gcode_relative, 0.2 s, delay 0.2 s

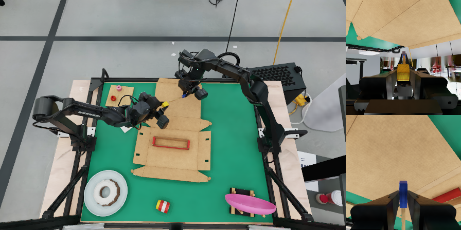R 227 -46 113, -27 32 -91, -77 -63 1, 11. L 139 58 163, 58 -70 -43, 77 63 1, 22. Camera -284 9 1012, 40 1 -91, 1 -100 -1

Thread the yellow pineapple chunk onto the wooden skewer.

T1 G91 G1 X0.6 Y-0.4 Z0.2 A0.0 B-0.1 C-0.1 S0.0
T2 G91 G1 X1.7 Y-2.2 Z-1.5 A0.0 B0.0 C0.0 S18.4
